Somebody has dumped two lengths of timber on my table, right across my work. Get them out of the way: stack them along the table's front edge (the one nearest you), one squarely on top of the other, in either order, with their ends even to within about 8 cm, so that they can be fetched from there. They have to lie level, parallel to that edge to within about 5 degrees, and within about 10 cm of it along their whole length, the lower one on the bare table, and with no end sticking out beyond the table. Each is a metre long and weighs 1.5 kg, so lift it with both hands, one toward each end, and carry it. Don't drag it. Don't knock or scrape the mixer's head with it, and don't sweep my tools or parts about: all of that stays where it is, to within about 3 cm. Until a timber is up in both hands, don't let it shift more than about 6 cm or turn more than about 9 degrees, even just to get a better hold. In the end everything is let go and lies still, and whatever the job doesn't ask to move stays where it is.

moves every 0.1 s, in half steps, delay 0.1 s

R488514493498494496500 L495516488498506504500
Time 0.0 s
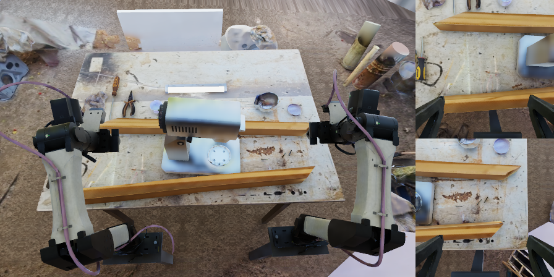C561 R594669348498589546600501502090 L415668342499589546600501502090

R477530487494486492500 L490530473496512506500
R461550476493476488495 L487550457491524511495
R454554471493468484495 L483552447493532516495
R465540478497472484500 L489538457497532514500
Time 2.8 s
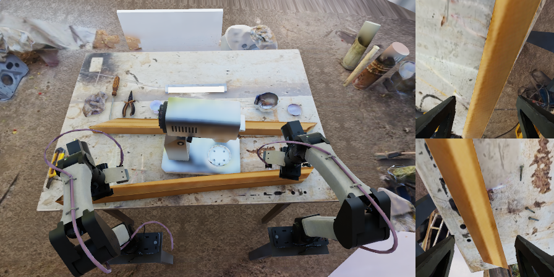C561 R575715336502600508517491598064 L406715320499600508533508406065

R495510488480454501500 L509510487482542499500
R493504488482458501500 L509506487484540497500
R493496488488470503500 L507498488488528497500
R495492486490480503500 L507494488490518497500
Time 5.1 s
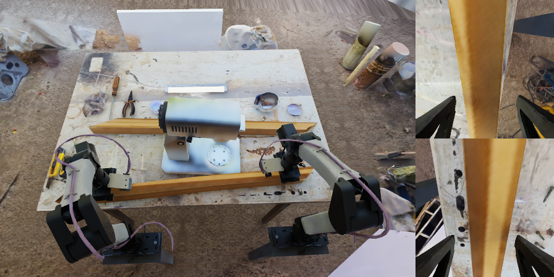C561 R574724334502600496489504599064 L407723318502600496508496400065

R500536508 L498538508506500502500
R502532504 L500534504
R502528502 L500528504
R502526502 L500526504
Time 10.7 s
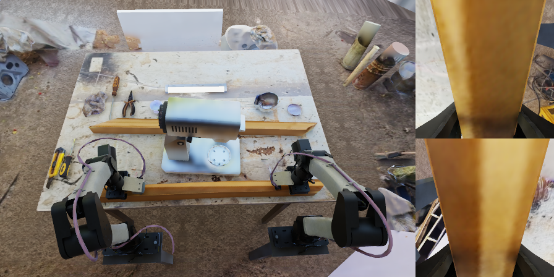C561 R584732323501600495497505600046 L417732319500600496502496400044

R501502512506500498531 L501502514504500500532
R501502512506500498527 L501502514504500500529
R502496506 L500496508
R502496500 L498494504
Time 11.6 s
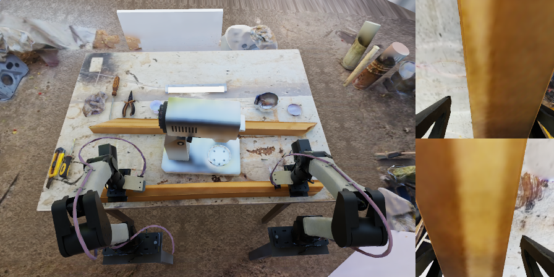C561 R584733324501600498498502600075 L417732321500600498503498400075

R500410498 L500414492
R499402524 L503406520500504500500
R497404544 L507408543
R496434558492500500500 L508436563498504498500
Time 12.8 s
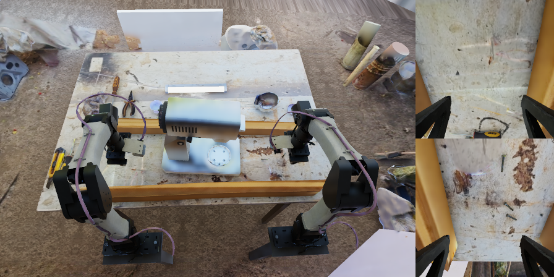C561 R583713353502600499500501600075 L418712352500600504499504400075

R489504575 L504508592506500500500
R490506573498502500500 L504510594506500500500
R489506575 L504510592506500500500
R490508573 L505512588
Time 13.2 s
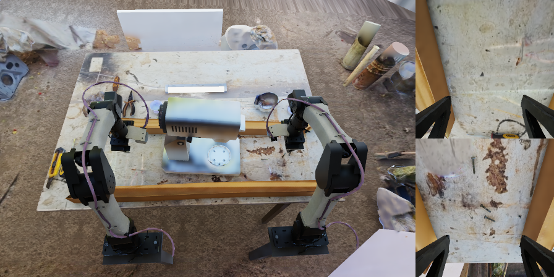C561 R582714366502600499501501600075 L418713368500600508498508400075

R490510572 L505514586504500498500
R490512570 L507516583
R488514567496500500500 L507520577502500498500
R488514561 L508520571
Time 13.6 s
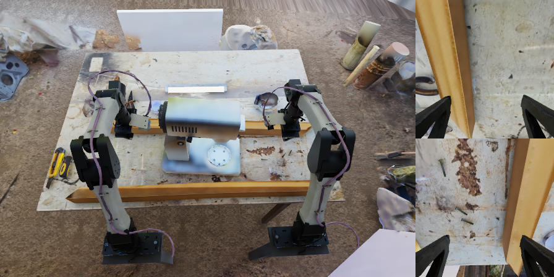C561 R582716380501600500502500600075 L419715384500599512497512401075

R489514549 L507520557
R490512531 L506518540
R493512522494500500500 L504518526496498500500
R491512517494500500500 L505518518
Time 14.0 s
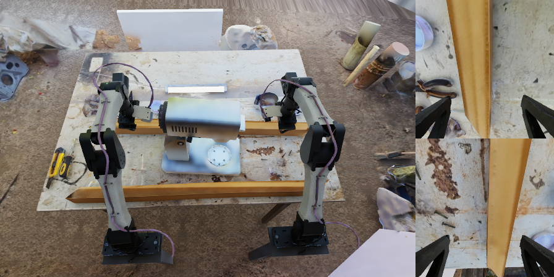C561 R581718390501600501503499600075 L419717395500599515497515401075

R491512517 L505518520
R491512513 L505518520498500500500
R491512509 L503520514
R492510507 L502518508
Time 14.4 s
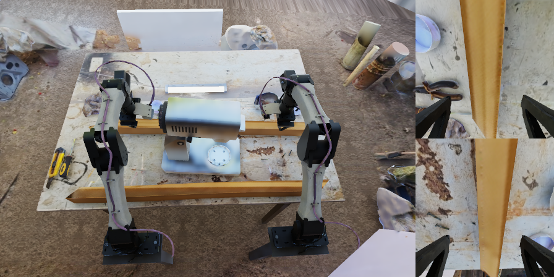C561 R581719393501600500503500600075 L420718398500599515497515401075

R492514507 L503518512
R492516507 L503520512
R492518507 L503524510
R492516504 L504522504
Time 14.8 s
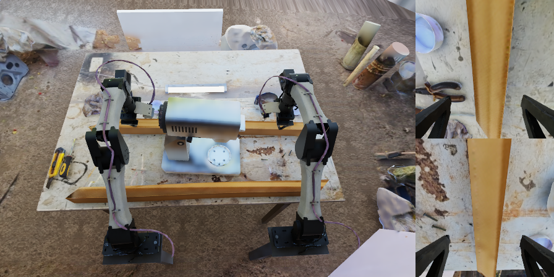C561 R580719395501600500503500600075 L420719401500599515496515401075

R492512500 L502518500
R492508498 L502512498
R492508498 L502512500
R492508498 L502512500
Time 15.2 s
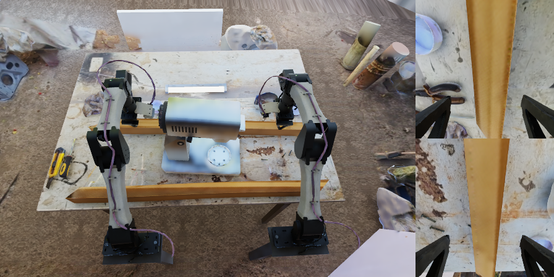C561 R580720396502600499503500600075 L420720401500599515496515401075

R492508498 L502512500
R494508498 L502510500
R496506500 L500508500
hold
hold
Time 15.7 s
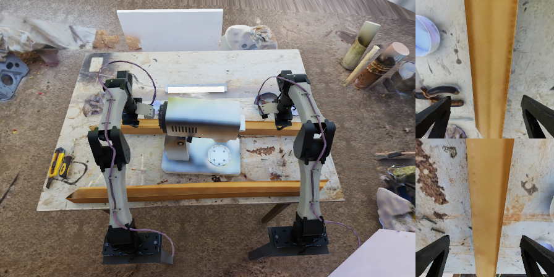C561 R579721395502600498502502600075 L420721401501599513497513401075

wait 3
R502508502 L500510500
R502520504 L498520502496500500500
R502540506504502500500 L498540502492500500500
R502556504 L498554500490500501500
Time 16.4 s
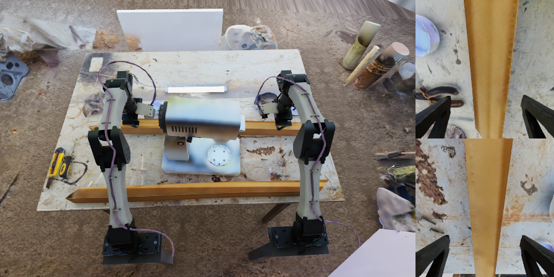C561 R579722396502600498502502600075 L420722401501599513497513401075

R502550506 L498552496490500501500
R501526516512500501500 L498542496492500502500
R501514522516500501500 L498534498494500502500
R501514514512500501500 L498532500494500502500
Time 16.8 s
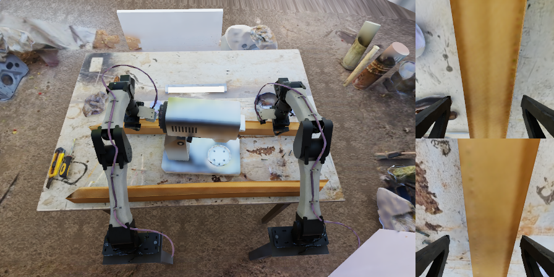C561 R579732394502600495503505600075 L420729401501600508497508400075

R501504514512500501500 L498530500
R501496514514500501500 L498520502
R501496512512500501500 L498516502498500502500
R501494510510500501500 L498520500
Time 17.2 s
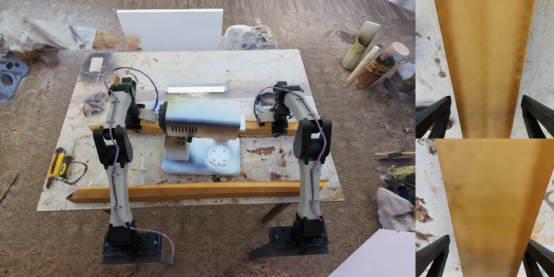C561 R579737395502600496503504600075 L420733401501600506497506400075

R501490512512500501500 L498524500496500502500
R501488510512500501500 L498518500
R502486506510500501489 L498514500496500502489
R501476510510500501489 L498506500498500502489
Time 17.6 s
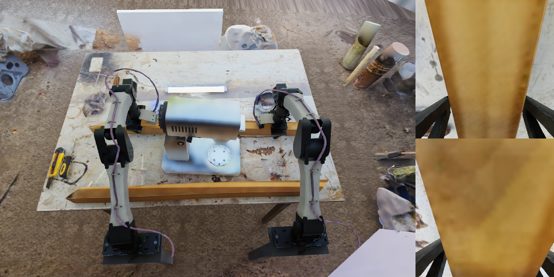C561 R579740395502600497503503600073 L420736401501600504497504400073

R501470512510500501493 L498502498498500502493
R501470510510500501500 L498502496
R501472510510500501500 L498500496
R502480506506500500500
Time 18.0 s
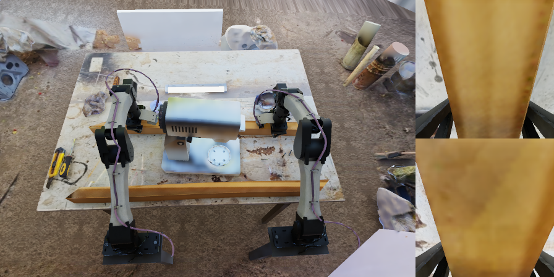C561 R579739395502600499503501600064 L420736401501600504497504400065

R502492502502500500460 L498502498498500502460
R502506498498500500460 L498504498500500502460
R502508496498500500460 L498504500500500502460
R502508498498500500460 L500504500500500500460
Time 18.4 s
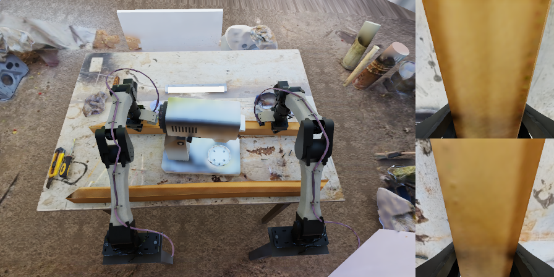C561 R579736396501600502503498600043 L420736401501600503497503400051

R500508498498500500460 L500504500500500500460
R500508498498500500460
R500508498
R500508498
R500508498
R500508498
R500508498
R500508498
R500508498
R500508498
R500508498
R500506498
R500506500
R500506500
R500506500
R500490500504500500490 L500488500504500500490
R500472502510500501490 L500472502506502500490
R502446502518500499490 L500446502514500501490
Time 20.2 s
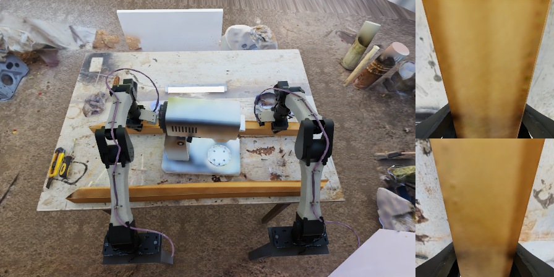C561 R579736396501600502503498600043 L420736401501600504497504400051

R500420504524500499490 L500420502522500499490
R502380506534500498490 L500380506534500498490
R501342510542500499490 L499342510542502499490
R501344516540500500490 L499344518540502498490
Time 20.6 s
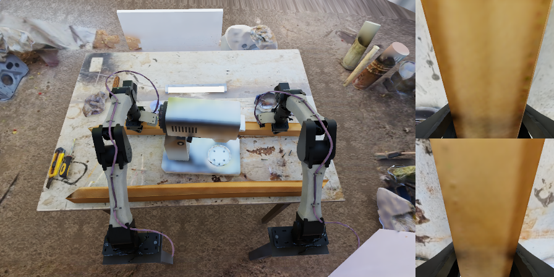C561 R580735394502600505503495600043 L420735398500600506497506400051

R498350532542500501490 L500346534542502499490
R497370542542500501490 L497358542540502500490
R498346540550500501490 L498334538548502501490
R496354534544500501490 L496342534546500501490
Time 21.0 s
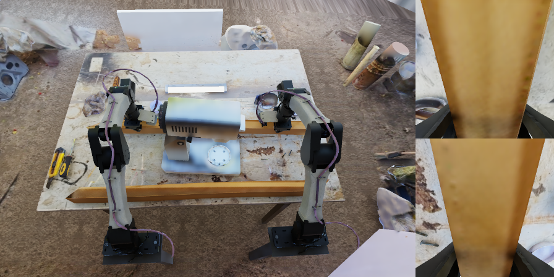C561 R580728393503599510503490599043 L421730398501599510497510401051

R496356534544498501490 L496344532544500501490
R496368538542498501490 L496354536540500500490
R496338540552498501490 L498326536550502499490
R494348538548500501490 L498336534548502499490
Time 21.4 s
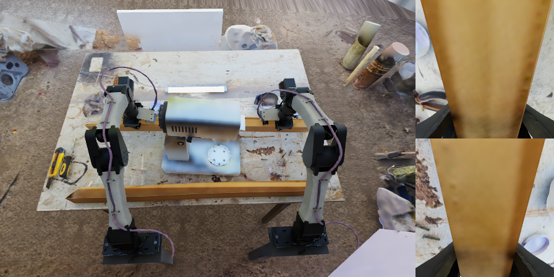C561 R580723393503599514503486599043 L421725398501599514497515401051

R494352538548500501490 L498340534546502501490
R494364540544498503490 L498350534544502501490
R494336540554498501490 L498324536552502499490
R492344540552498501490 L498332534550502499490
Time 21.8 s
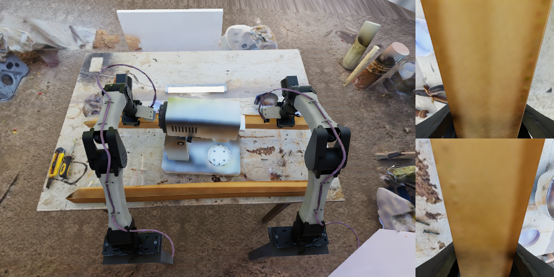C561 R580718393503598519503481598043 L421720398501598519497519402051

R494346540550498501490 L498334534550502499490
R492360540548498501490 L498346534546502501490
R492330540558498502490 L498318534556502499490
R492338540554498501490 L498328534554502499490
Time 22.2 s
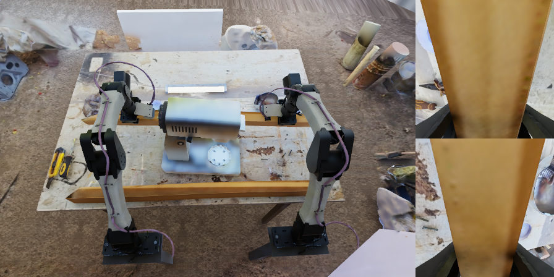C561 R581713393503597523503477597043 L421715399501597524497524403051

R492342540554498501490 L498332534552502499490
R492354540550498501490 L496342534550502499490
R492368540546498501490 L496358534546502501490
R491330542558498502490 L496320536556502499490
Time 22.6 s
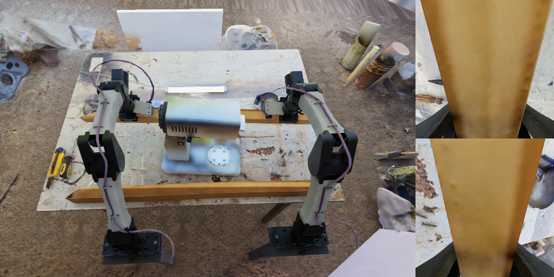C561 R581709394503596527503472596043 L422710399501596528497528404051

R491332542558498502490 L496320536556502499490
R492338540556498501490 L498326534554502499490
R492358538550498501490 L498346530548502499490
R492334538556498501490 L498326530556502499490
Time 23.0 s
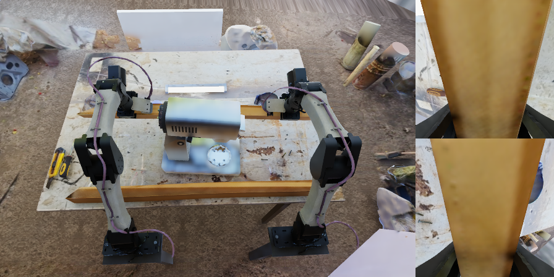C561 R581702394503594534503465594043 L421703400501594535497535406051

R492346538554498501490 L498338530552502499490
R492348536552498501490 L498342530552502499490
R494358536550498501490 L498352530548502499490
R494324536560498500490 L500320530558502498490
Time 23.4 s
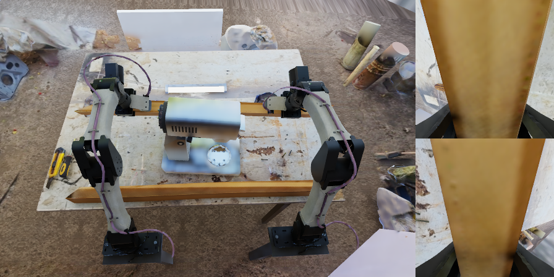C561 R580698395503592539503461592043 L421698400501592539497539408051

R494334534558498502490 L500328530556502499490
R494338534556498501490 L500332528554502499490
R494348536554498501490 L498340528552502499490
R492362536550498501490 L498354528548502499490
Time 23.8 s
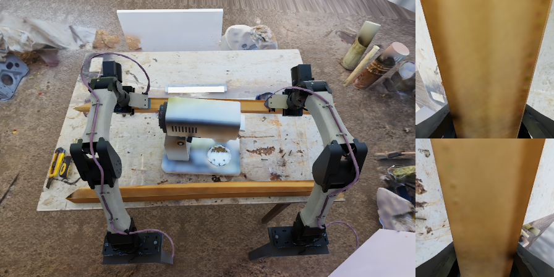C561 R580693395503590543503457590043 L421694401502590543497543410051

R494324536562498500490 L498318530560502500490
R494326536560498500490 L498318530560502500490
R494334534558498502490 L500326528556502499490
R494360532550498501490 L501350524550502499490
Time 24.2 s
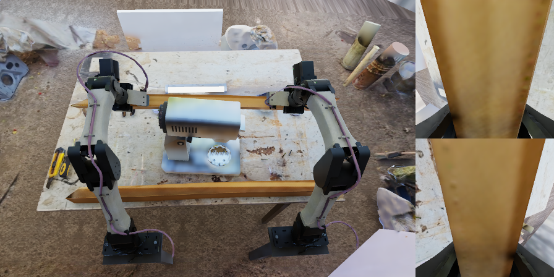C561 R580686396504587549503451587043 L421688401502587549497549413051

R496350528554498501490 L501340522552502499490
R496328526560498500490 L501320520558502500490
R496332526558498500490 L503326520558502500490
R496340526556498501490 L501332518556502499490
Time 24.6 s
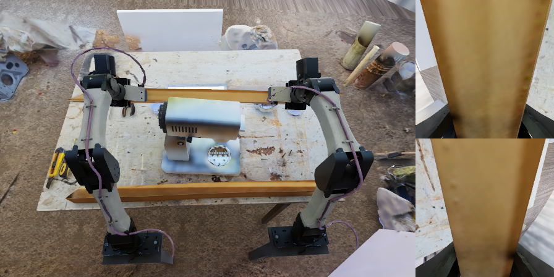C561 R580680397504583555503445583043 L421680402502583555497555417051

R495360524550498501490 L501350516550502499490
R495354522552498501490 L501344516552502499490
R497366522548498501490 L503356518548502499490
R497342520556498501490 L503334516554502499490
